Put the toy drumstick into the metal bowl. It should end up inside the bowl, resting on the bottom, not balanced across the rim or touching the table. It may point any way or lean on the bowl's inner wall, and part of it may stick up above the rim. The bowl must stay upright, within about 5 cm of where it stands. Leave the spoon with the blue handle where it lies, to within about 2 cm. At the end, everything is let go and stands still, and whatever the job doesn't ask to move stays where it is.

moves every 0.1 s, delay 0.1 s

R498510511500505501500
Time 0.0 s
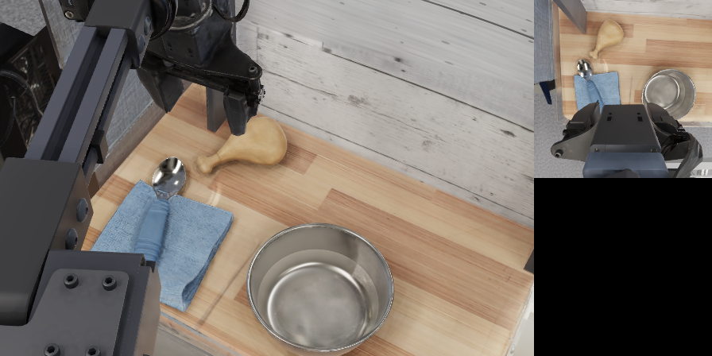C552 R486605345511599509411506545052

R499518520500511501500
R499521521499510502500
R497523521499509502500
R496526522500510502500
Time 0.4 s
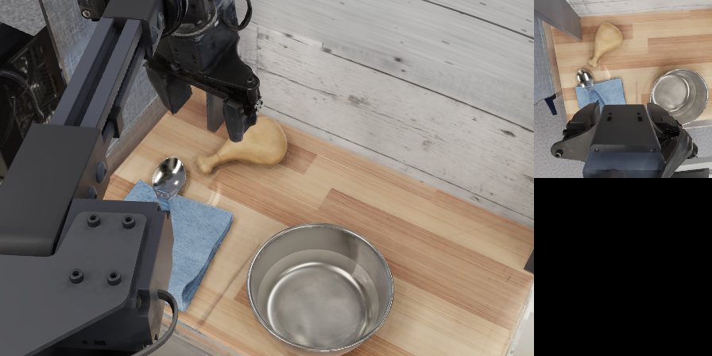C552 R486613352510599505419505559052

R497526521500510502500
R496529519500510503500
R497527517500510503500
R497525514499509502500
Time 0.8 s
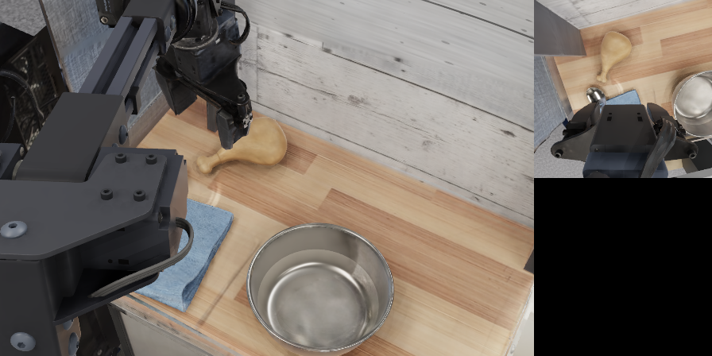C552 R485625358506600503430503571052

R498517511500506501500
R499513507501505501500
R500511506501505501500
R500510505501503501500
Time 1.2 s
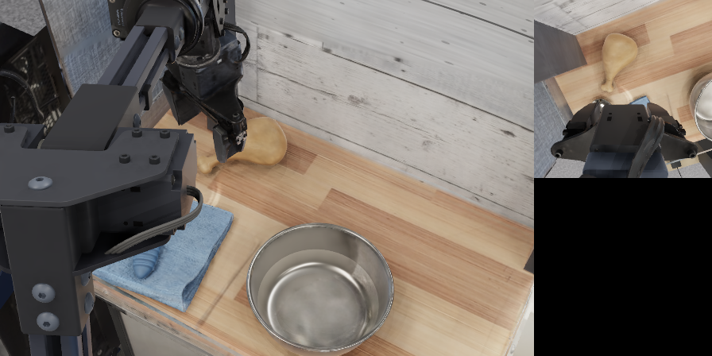C552 R484631361505600502436502577052

R500509504501503500500
R500506503
R501506503500502500500
R500505503500502501500
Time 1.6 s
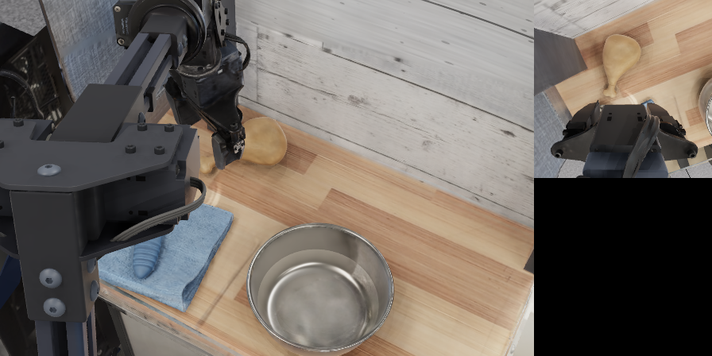C552 R484635362505600502439501580052

R501505504501502501500
R501504504501502500500
R502501502
R501498502
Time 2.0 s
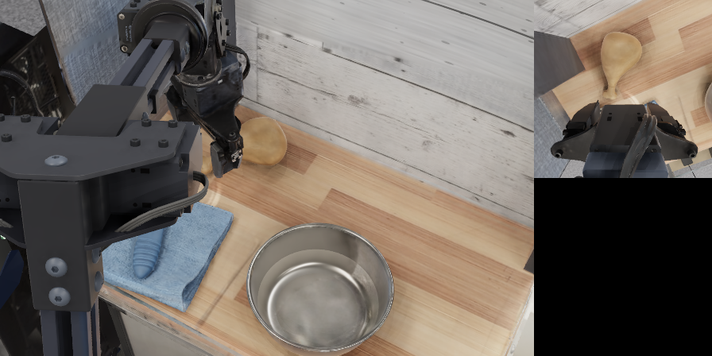C552 R484637362503600501441501581052

R501497502
R501497502
R501497502
R501498502
R501498501
hold
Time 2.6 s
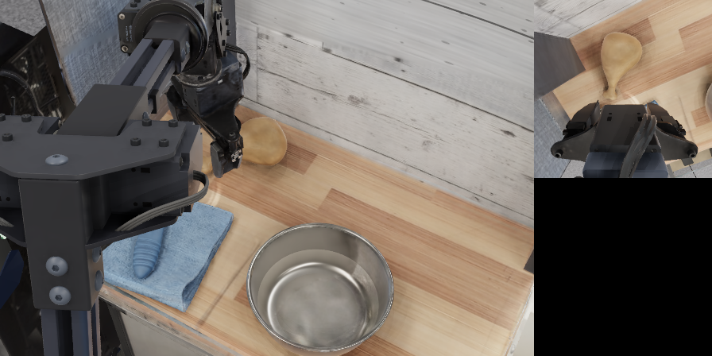C552 R484637363504600501442501581052

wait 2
R503509503
R505517505
R505520505
R503517502
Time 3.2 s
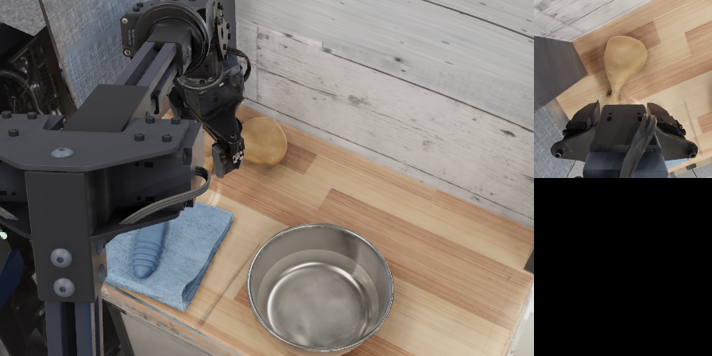C552 R484641365504600502441500581052

R504513502
R504511502
R504510502
R504509501
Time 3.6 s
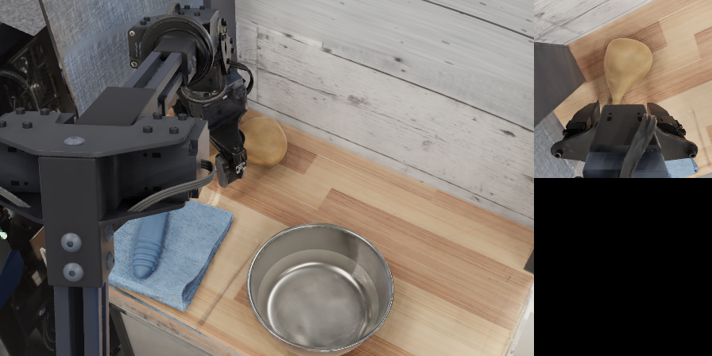C552 R485645365504600502442501581052

R503507502
R503507501
R503508500
R503506500
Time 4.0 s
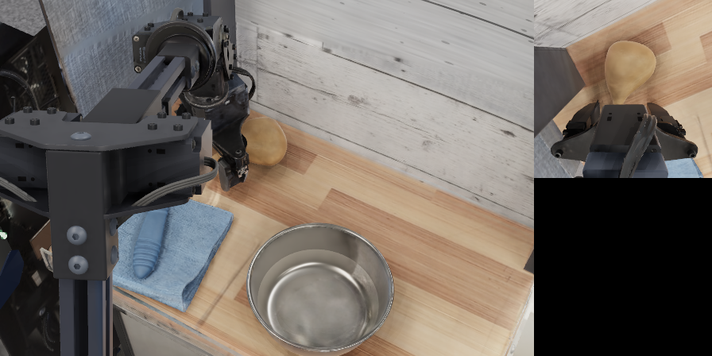C552 R485648366504600502442500581052

R502504499500500500460
R502503499500500500460
R502502499500500500462
R502501499500500500480
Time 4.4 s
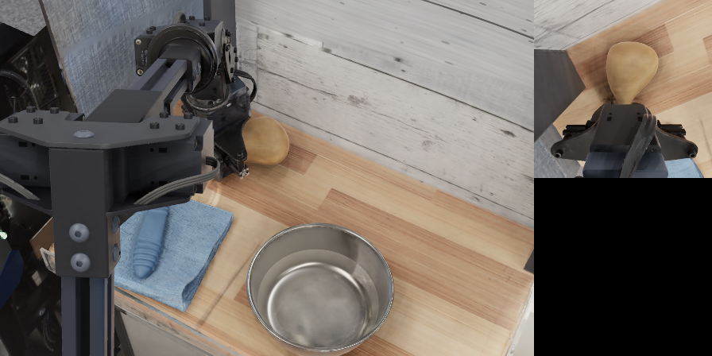C552 R485648367504600503442500581018

R501501499500500500482
R501501499500500500483
R502500500500501500483
hold
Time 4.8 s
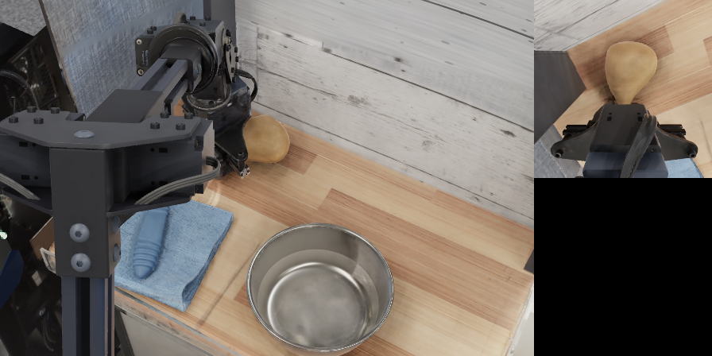C552 R485648367504600504442500581017

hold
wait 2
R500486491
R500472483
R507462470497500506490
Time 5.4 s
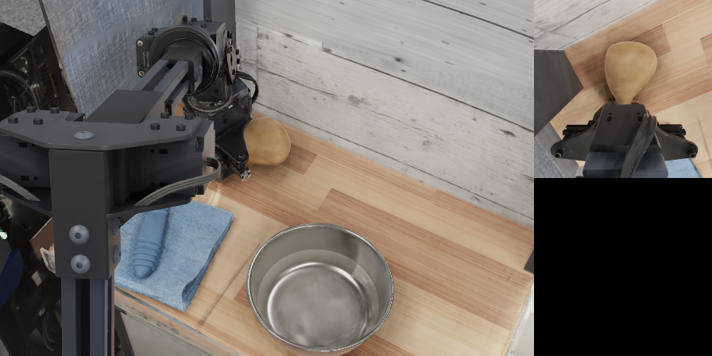C552 R485646364504600502442500582017

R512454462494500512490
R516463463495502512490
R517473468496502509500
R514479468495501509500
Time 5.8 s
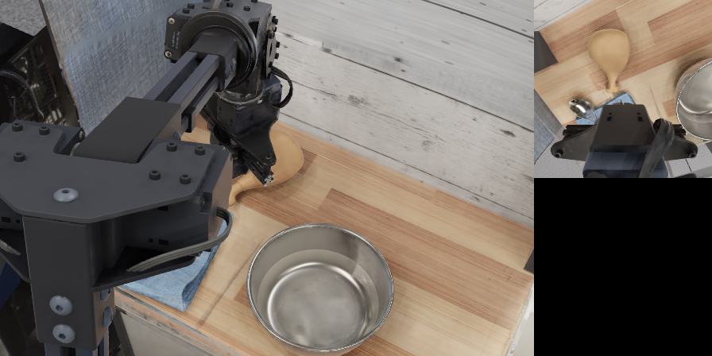C552 R491632350490599494441499581000

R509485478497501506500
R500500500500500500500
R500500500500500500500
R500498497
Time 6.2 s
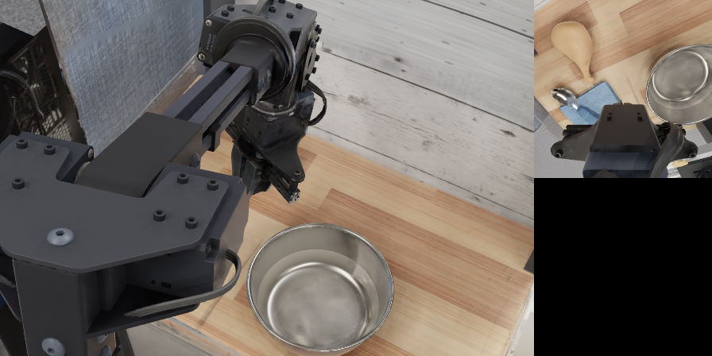C552 R494629345486599492442498582000

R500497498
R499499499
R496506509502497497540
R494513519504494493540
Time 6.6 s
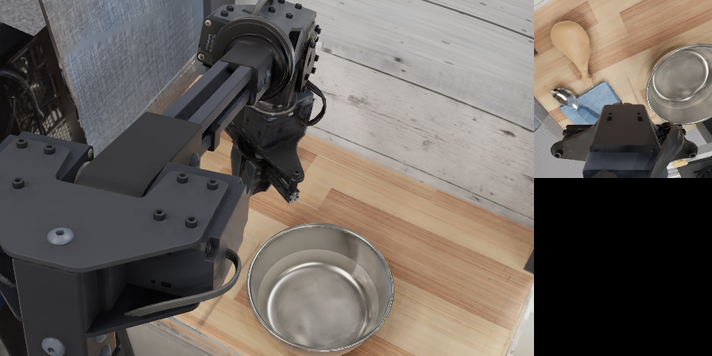C552 R494630346486599493442498582010

R493514524505493492540
R490514523503492493521
R491511520503494494508
R493509517502496495500
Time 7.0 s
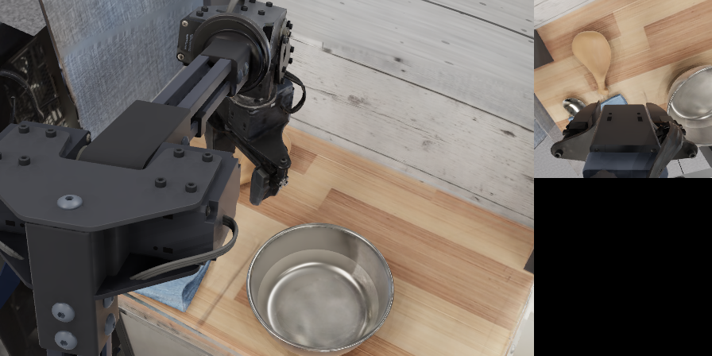C552 R491635354494600498436498577051

R494507514502496496500
R495507510501497497500
R495507507
R496506506
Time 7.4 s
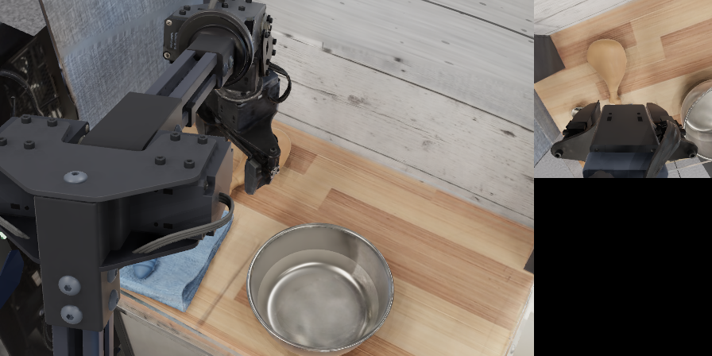C552 R490637358497600499434499575051

R496507506
R496506506
R496507506
R497504504
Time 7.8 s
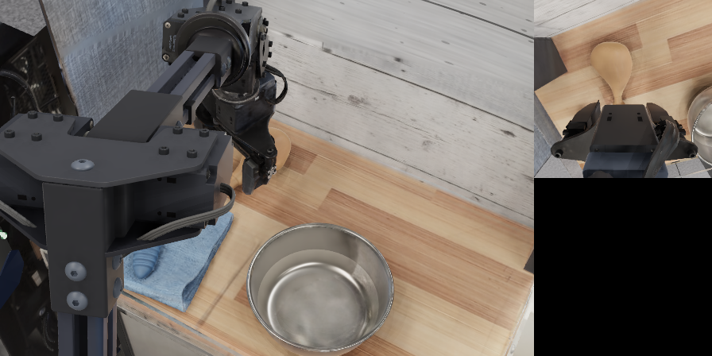C552 R490640359497600499434499575051

R497502503
R498500502
R498500502
R497500502
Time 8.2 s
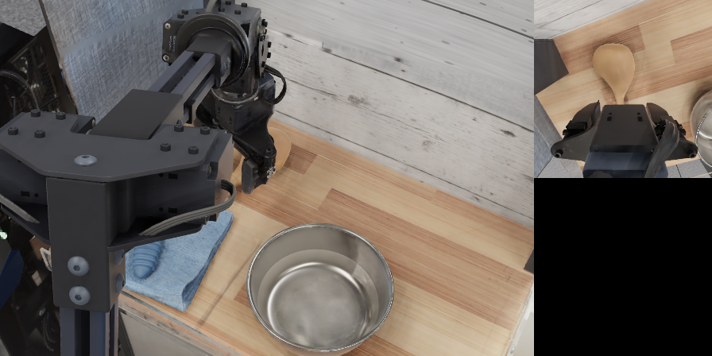C552 R489640360497600499434499575051

R497500501
hold
hold
hold
hold
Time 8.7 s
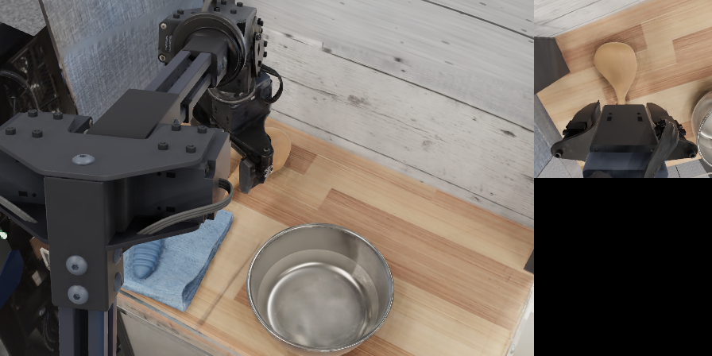C552 R489640360498600499434499575051

R502508500
R503514499
R504516497
R504512497
R503511496
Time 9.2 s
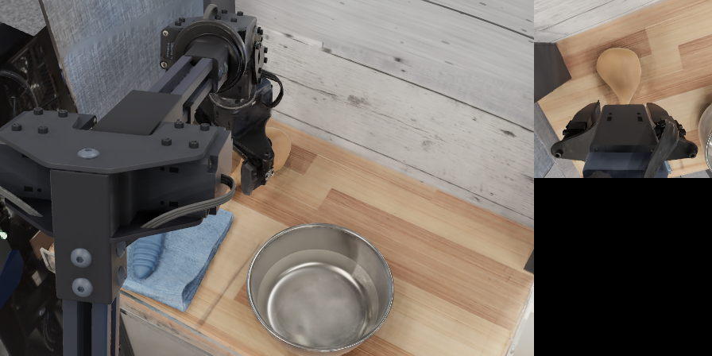C552 R489644361499600501434498575051

R502510498
R502510498
R502509498
R502508497
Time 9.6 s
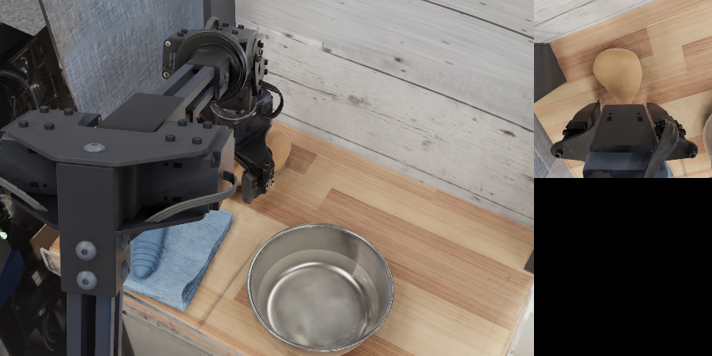C552 R489647361499600501434498575051

R502508497
R501506498
R501504498
R502502498
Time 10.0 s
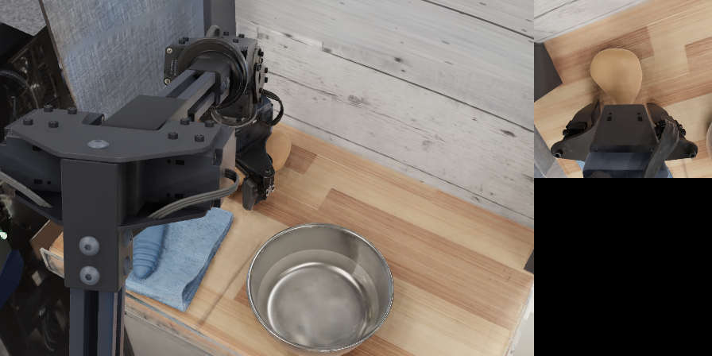C552 R489648361499600501434499575051

R501502498
R501502498
R502501498
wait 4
R502501498500500500460
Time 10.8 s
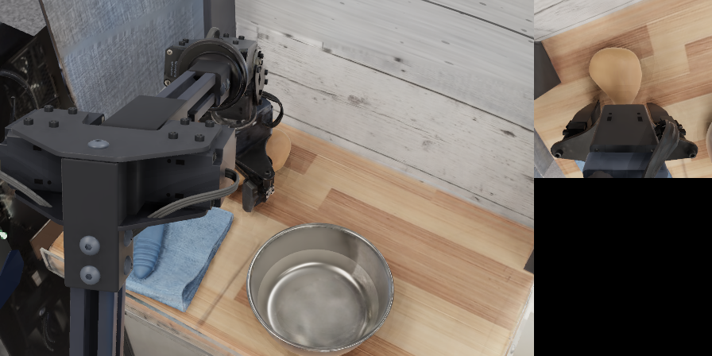C552 R489649361499600501434499575051

R502501496501500500460
R501501497501500500462
R501498500501500500482
R500499500500500500484
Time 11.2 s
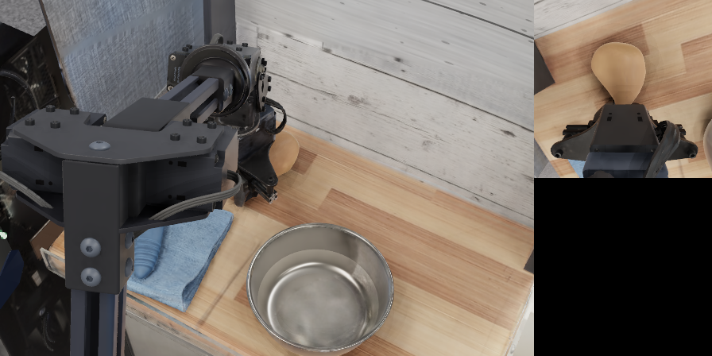C552 R490650360499600501433499575016

R500498500500500500484
R500499500500500500484
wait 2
R500486493
R500472487
R504463474497500504490
R510458467494501507490
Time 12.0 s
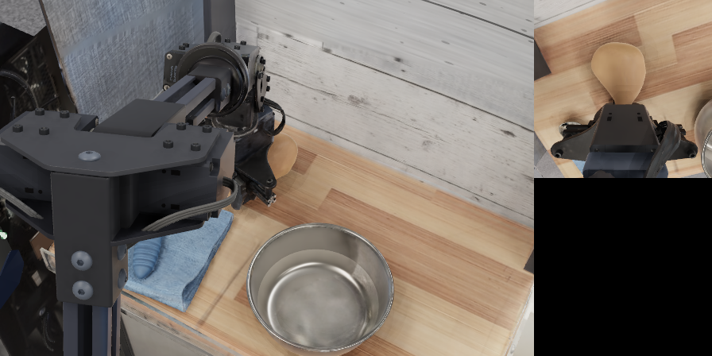C552 R490643354498600497432500573016

R514466466494502507490
R514474469495502507490
R512479470494502507490
R513482469495502507490
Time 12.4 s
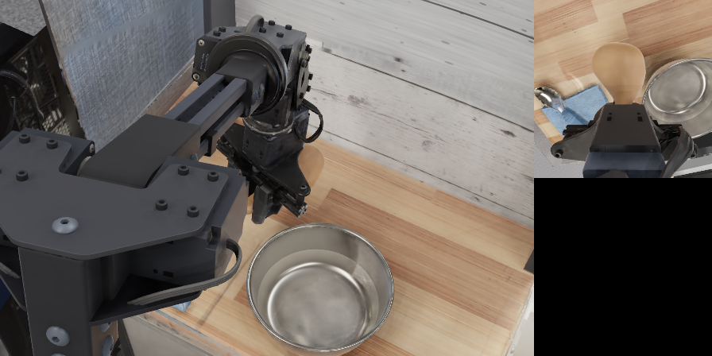C552 R496633341489599487432502573016

R513486469495502506490
R512488473496502506490
R508491479497501505490
R506494483497502503490
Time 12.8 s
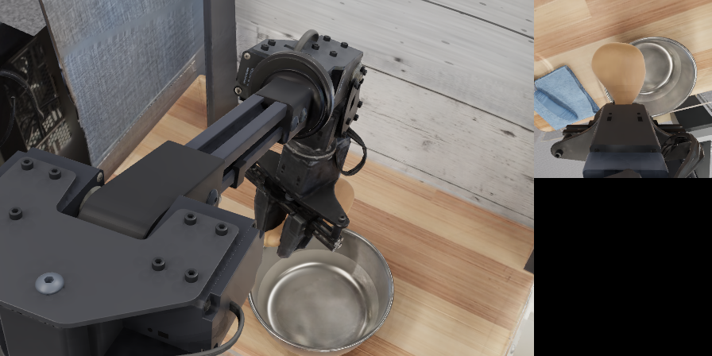C552 R501629331482597481432501574016

R505497485497502503490
R505498487498501503490
R504497489
R503497490499501502490
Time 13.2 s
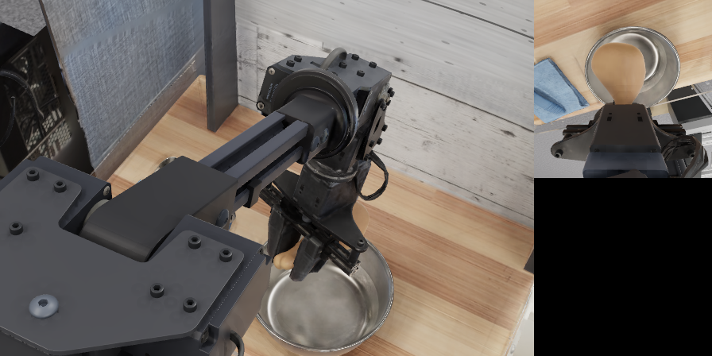C552 R503629326478595479433501574016

R503497491498500502490
R503498492
R503498492498501502490
R502498492
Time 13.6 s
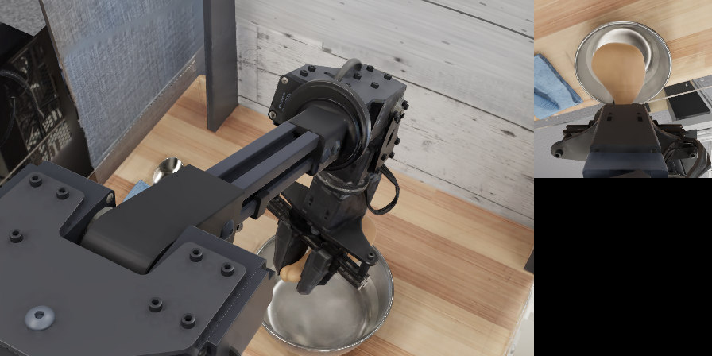C552 R503628323476594477433501574016

R501498495
R500498498
R499498499
R499498498
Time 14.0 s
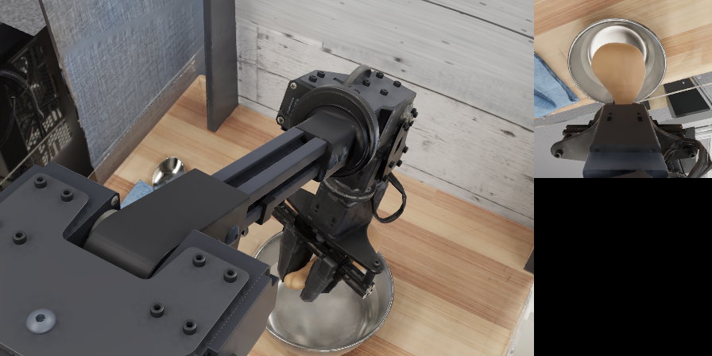C552 R504628322475594477434501575016

R500498498
R499498499
hold
hold
hold
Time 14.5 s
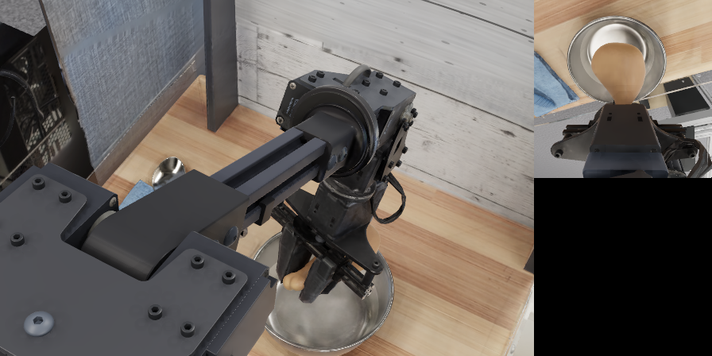C552 R504628322475594477434501575016

R498513500
R496523501
R496525502500499500490
R496523502
R498520502
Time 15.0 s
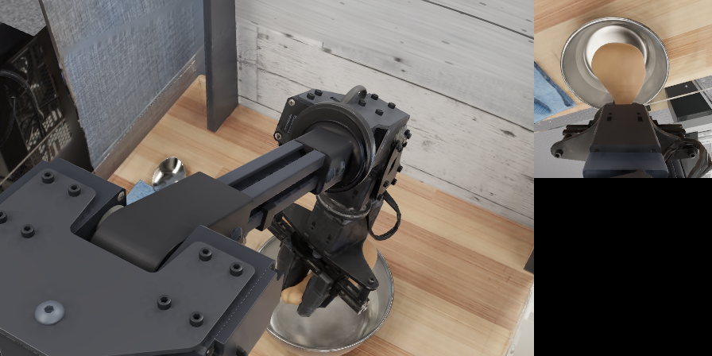C552 R504634321475594477434501575016

R497518503
R497515502
R497512502
R497511503
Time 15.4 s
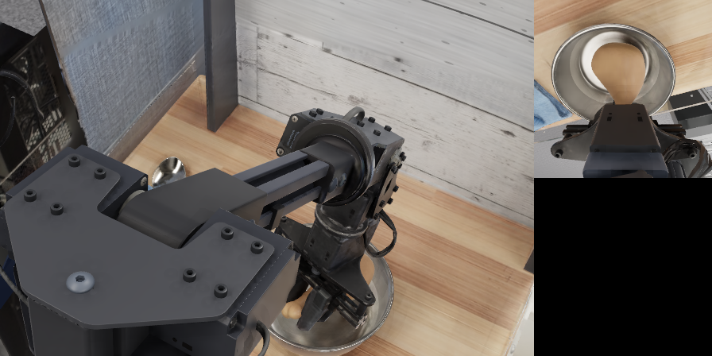C552 R504639321476594476434502575016

R497511503
R497512503
R497511502
R497509502
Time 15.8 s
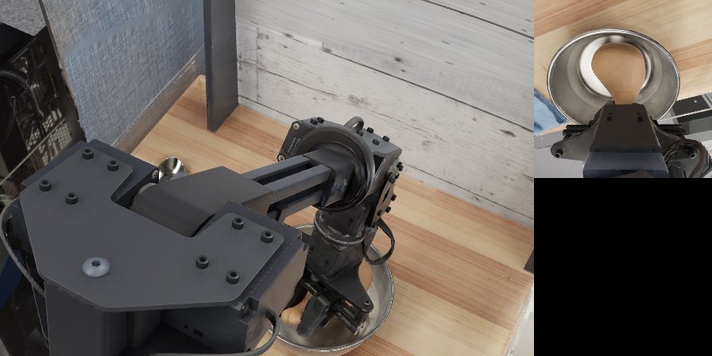C552 R504642321476594476434502575016

R498505502
R497504502
R497503503
R497504503
R497503503
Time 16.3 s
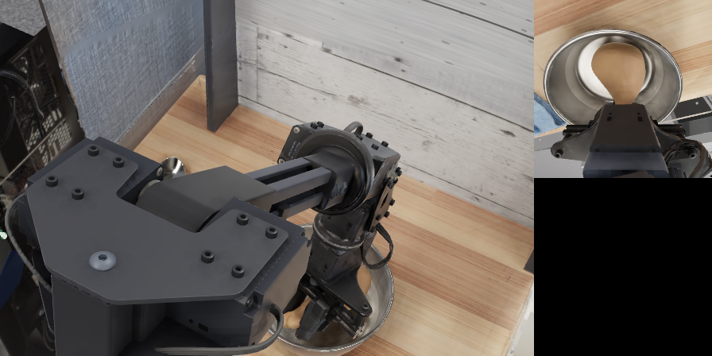C552 R503642321475594477434501575016

R498503501
R499502501
hold
hold
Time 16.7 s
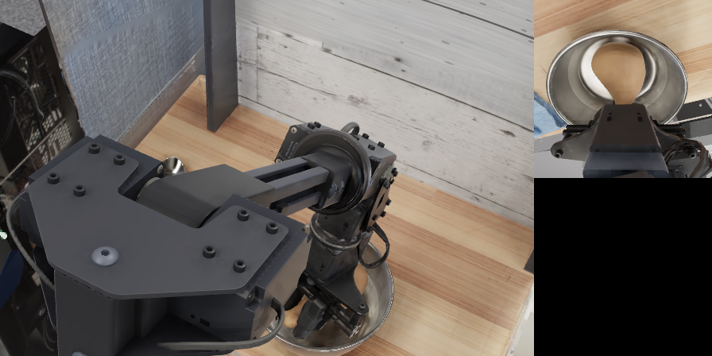C552 R503643322475594477434501575016

R500500501501500500514
R500500500501500500509
R500499500500500500506
hold
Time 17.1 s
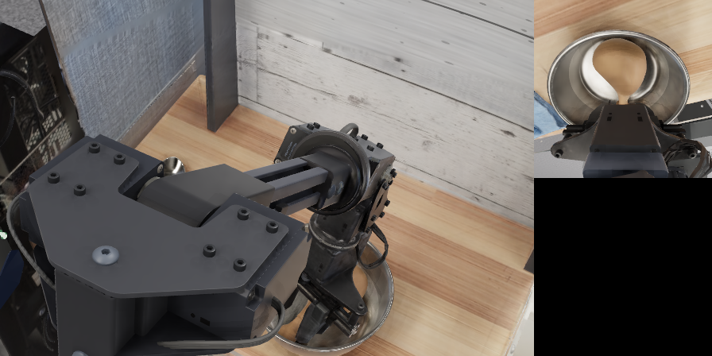C552 R503643322475594477434501575024

hold
hold
R500484500
R500468499
R499458496
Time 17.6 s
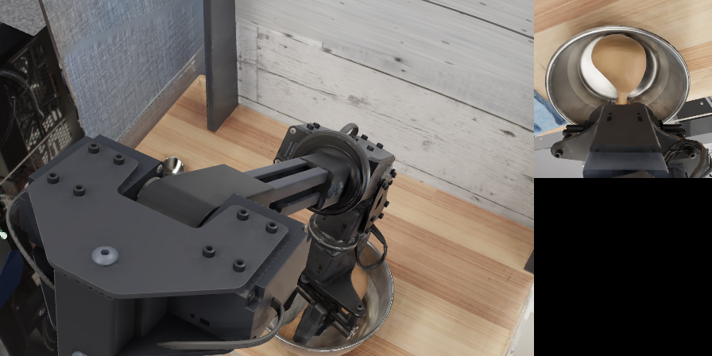C552 R502640321473593474433501574024

R499453496
R496462491502500498528
R495470487501500498528
R496483491500500499516
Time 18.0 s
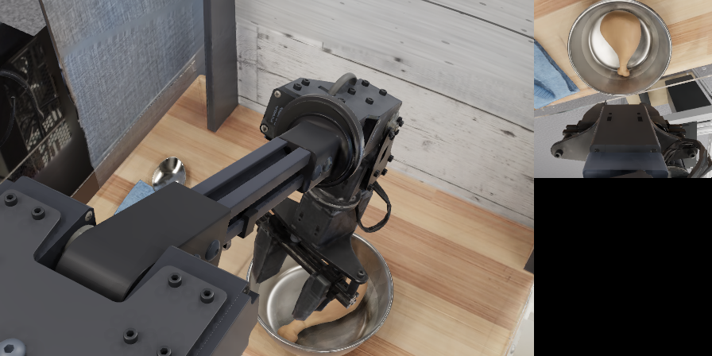C552 R500625319473594477433499574049

R499492496
R500498497
R500498498
R501499498
R500499498
R500498498
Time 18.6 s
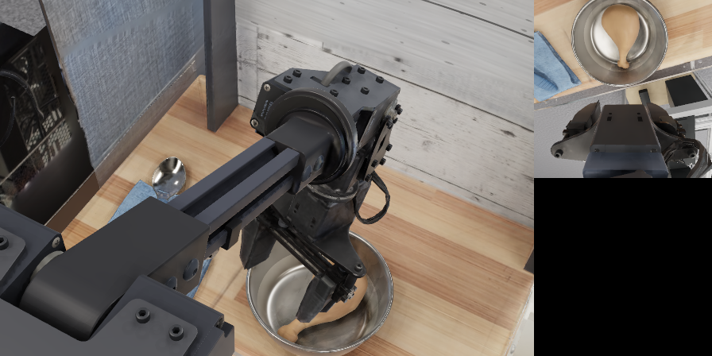C552 R500623319474594478433499574051

hold
hold
hold
hold
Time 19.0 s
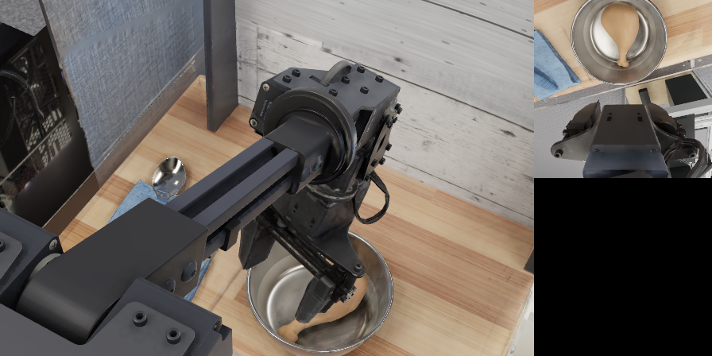C552 R500623318474594478433499574051

hold
hold
hold
hold
